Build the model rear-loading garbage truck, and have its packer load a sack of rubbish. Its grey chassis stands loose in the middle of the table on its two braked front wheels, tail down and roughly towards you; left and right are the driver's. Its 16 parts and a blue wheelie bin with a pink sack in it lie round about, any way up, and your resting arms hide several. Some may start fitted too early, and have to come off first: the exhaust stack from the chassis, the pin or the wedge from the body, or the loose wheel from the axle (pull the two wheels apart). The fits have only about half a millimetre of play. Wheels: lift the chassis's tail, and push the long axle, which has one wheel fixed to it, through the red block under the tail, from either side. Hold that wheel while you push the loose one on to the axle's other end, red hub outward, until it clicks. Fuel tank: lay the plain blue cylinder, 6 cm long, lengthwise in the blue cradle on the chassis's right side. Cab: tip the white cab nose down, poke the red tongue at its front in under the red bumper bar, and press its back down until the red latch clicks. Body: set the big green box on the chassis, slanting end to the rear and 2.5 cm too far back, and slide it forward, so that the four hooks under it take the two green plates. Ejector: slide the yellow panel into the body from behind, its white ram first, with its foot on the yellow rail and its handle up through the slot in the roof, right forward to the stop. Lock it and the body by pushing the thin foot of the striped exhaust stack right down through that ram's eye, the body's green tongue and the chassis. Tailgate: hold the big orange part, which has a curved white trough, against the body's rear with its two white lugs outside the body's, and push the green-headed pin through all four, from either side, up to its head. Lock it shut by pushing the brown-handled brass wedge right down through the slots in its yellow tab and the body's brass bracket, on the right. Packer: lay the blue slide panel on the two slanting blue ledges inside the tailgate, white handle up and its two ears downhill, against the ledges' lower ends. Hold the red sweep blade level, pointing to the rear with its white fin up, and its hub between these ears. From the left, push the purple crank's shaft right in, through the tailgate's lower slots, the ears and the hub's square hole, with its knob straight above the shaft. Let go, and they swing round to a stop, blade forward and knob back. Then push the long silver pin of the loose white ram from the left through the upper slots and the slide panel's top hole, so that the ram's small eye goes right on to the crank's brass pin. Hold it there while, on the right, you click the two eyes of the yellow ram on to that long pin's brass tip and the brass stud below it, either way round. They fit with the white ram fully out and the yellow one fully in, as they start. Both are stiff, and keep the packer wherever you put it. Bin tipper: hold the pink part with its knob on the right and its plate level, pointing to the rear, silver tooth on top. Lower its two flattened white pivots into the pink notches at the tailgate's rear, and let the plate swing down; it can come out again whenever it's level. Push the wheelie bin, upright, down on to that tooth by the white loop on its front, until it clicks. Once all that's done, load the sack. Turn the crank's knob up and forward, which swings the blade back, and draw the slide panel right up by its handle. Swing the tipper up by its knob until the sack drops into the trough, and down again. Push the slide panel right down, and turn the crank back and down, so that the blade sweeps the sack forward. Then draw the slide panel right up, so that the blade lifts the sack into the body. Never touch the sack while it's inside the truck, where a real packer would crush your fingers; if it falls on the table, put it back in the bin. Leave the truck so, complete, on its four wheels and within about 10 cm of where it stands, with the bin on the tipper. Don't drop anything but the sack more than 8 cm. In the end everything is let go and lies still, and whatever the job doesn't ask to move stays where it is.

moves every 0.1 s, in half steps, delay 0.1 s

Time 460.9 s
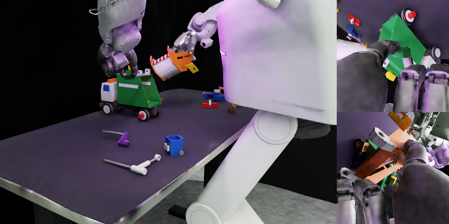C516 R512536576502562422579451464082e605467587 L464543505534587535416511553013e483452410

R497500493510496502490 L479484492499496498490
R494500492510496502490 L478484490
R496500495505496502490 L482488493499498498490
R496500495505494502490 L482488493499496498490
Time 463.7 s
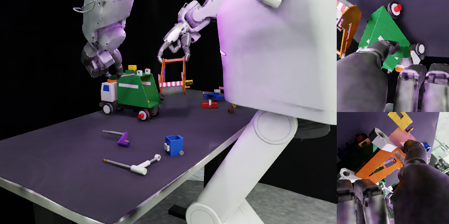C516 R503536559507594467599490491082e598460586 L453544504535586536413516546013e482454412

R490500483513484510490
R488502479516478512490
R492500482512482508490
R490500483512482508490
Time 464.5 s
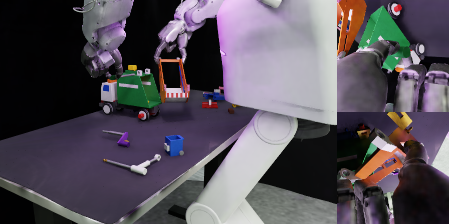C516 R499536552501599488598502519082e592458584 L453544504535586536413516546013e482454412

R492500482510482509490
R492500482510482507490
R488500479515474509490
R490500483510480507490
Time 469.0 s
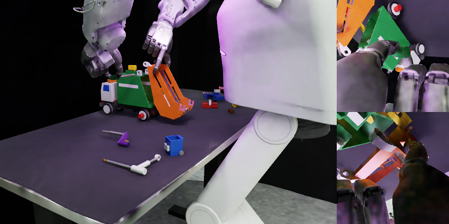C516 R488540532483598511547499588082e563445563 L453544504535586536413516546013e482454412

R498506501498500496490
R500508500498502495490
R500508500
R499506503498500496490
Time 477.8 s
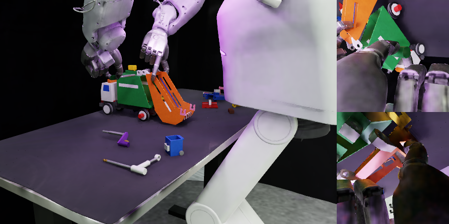C516 R487546533494600505549499587082e555447554 L453544504535586536413516546013e482454412

R499500498
hold
hold
hold
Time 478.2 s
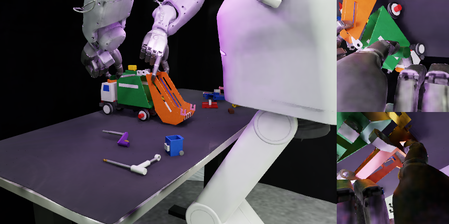C516 R487546533494600505550499587082e554446553 L453544504535586536413516546013e482454412

hold
hold
hold
R496500502499498498490
R495500502
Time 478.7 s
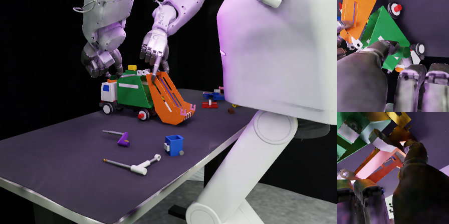C516 R486546533493600505549499587082e554446553 L453544504535586536413516546013e482454412

R496502502500500500490
hold
hold
hold
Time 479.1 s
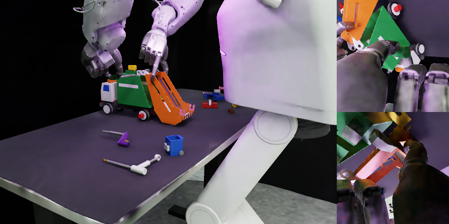C516 R486547533493600505550499587082e554446552 L453544504535586536413516546013e482454412

hold
R502498499
R504498498
hold
Re506504513
Re506504513
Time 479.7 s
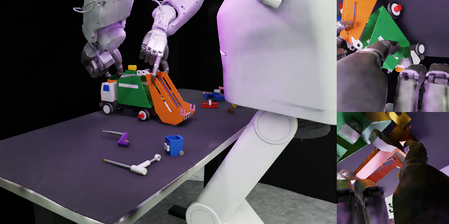C516 R486546533493600505549499587082e554446552 L453544504535586536413516546013e482454412

hold
hold
hold
hold
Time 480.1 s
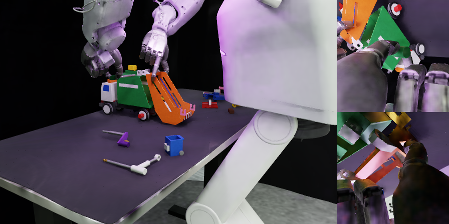C516 R486546533493600505549499587082e554447553 L453544504535586536413516546013e482454412

hold
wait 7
R500500500498500496490
R502500499500500500490
hold
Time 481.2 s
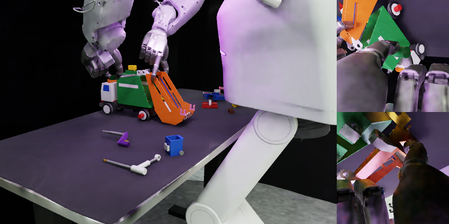C516 R486546533494600505549499587082e554447553 L453544504535586536413516546013e482454412

hold
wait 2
R496500502498500496490
R496502502500502500490
hold
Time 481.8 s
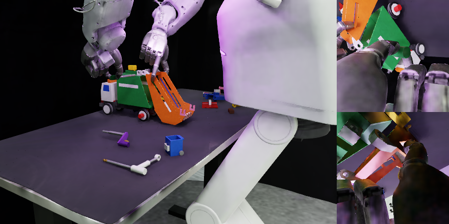C516 R486546533494600505550499587082e554446553 L453544504535586536413516546013e482454412

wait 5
R500498500
R502498499
hold
Re505504511
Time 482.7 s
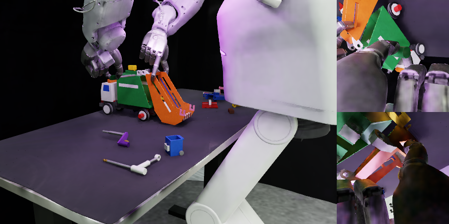C516 R486546533494600505550499587082e554446553 L453544504535586536413516546013e482454412

Re505506511
hold
hold
hold
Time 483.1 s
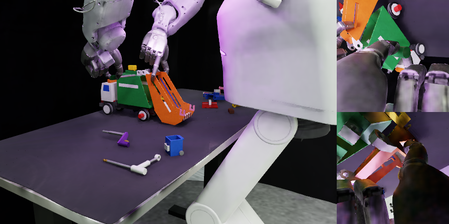C516 R486546533493600505550499587082e555447554 L453544504535586536413516546013e482454412

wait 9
R500500500498498496490
R500500500500500500490
hold
hold
hold
hold
R498500501498498496490
R496502502500500500490
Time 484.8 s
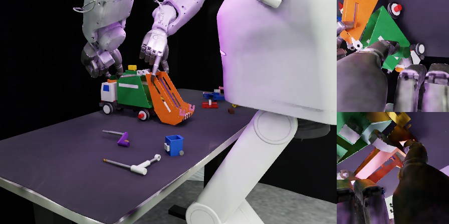C516 R486547533494600505550499586082e555447554 L453544504535586536413516546013e482454412

hold
hold
hold
hold
hold
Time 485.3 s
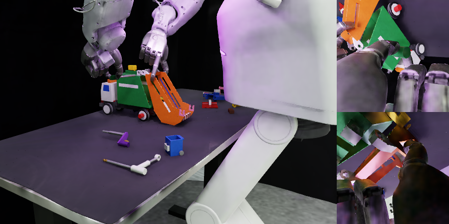C516 R486547533494600505550499587082e554447553 L453544504535586536413516546013e482454412

hold
R502498499
R505498498
R504498498
Re505504511
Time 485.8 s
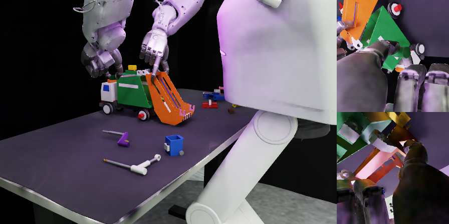C516 R486546533494600505550499586082e554446553 L453544504535586536413516546013e482454412

Re505506511
hold
hold
hold
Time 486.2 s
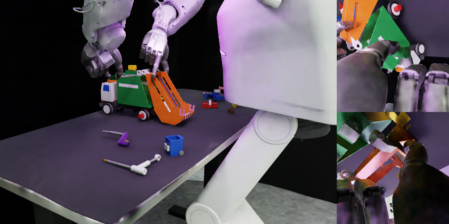C516 R486546533493600505550499586082e555446554 L453544504535586536413516546013e482454412

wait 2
R497498499503504503490
R495498498506508508490
R494496496507508510490
R497496499507504512490e513488510
R498498501508500514490e515490515
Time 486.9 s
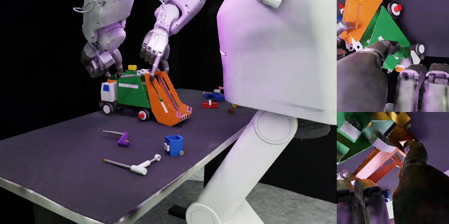C516 R486546532487599510554499584082e556443553 L453544504535586536413516546013e482454412

R500498500508500514490
R500496500508500514490
R500496500509500516490
R500498500509500516490e515494515
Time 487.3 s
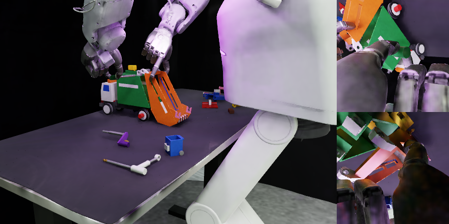C516 R486545532476596516554499584082e559440554 L453544504535586536413516546013e482454412

R500498500508500514490e518498521
R501498502506502515490
R500498500501500502490
R498500501493500490490
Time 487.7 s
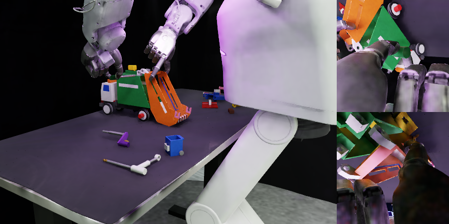C516 R486545533469593521554500584082e561440556 L453544504535586536413516546013e482454412

R497502499491500484490
R499504498491500484490e499526518
R499502498490500487490e499528518
R501502502489502485490
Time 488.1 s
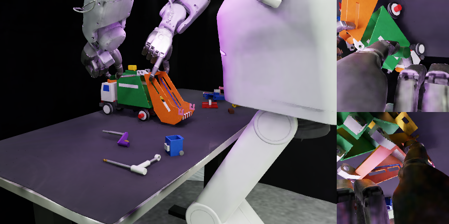C516 R486546533480597514554499584082e560443558 L453544504535586536413516546013e482454412

R499500498494500492490
hold
hold
hold
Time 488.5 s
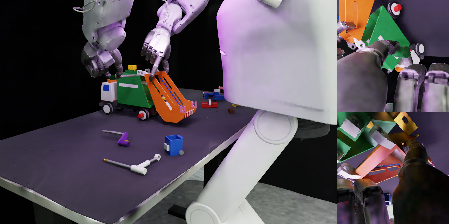C516 R486546532484598511554499584082e559445559 L453544504535586536413516546013e482454412

hold
R501500502501494502490
R503500503502490504490
R503500503502490504490
R503500503502488504490
R503500501502494504490
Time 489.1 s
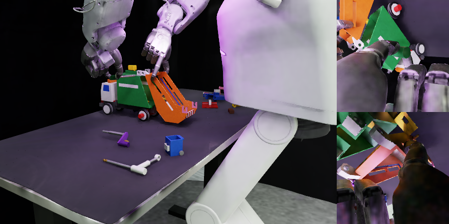C516 R486546533480597511547500588082e560445559 L453544504535586536413516546013e482454412

hold
hold
hold
hold
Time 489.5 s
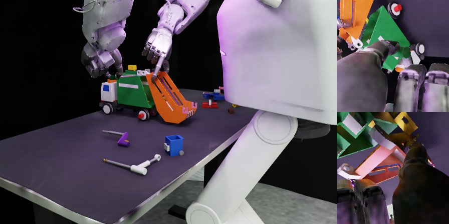C516 R486545533479597511547500588082e560445559 L453544504535586536413516546013e482454412

R500500504
R500500504501498497490
hold
hold
hold
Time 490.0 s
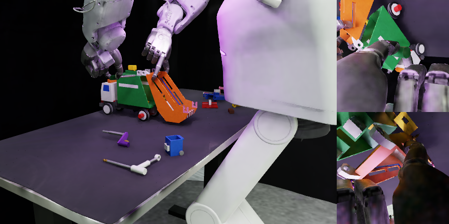C516 R486545534480597512546498589082e559445559 L453544504535586536413516546013e482454412

hold
R496500500
R494500501
R495502502
R496502502
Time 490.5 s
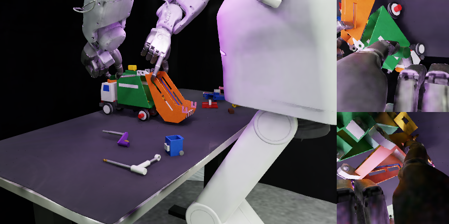C516 R485546534480597512546499589082e559446559 L453544504535586536413516546013e482454412

R496500500498502501490
R493500499
R494500501
R496500500500502500490
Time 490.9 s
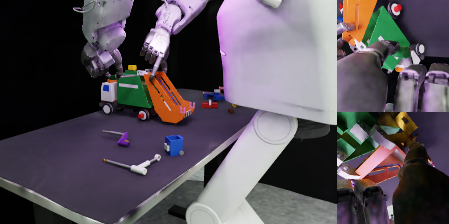C516 R484546534480597511547500588082e559446559 L453544504535586536413516546013e482454412

R495500498500506500490
R494502501500508500490
R495502502500506500490
R493500503500506500490
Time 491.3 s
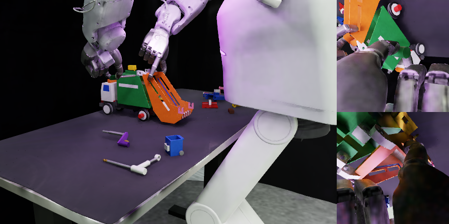C516 R483546534480597512551500586082e558447559 L453544504535586536413516546013e482454412

R493500503
R493500503
R495500502
hold
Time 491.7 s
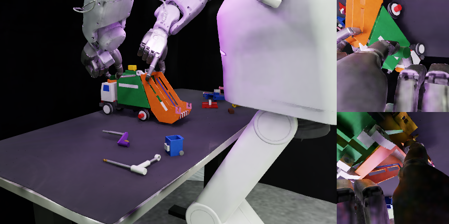C516 R482546535481597512552500585082e558447558 L453544504535586536413516546013e482454412

R496500502
R495500502
R496500502
hold
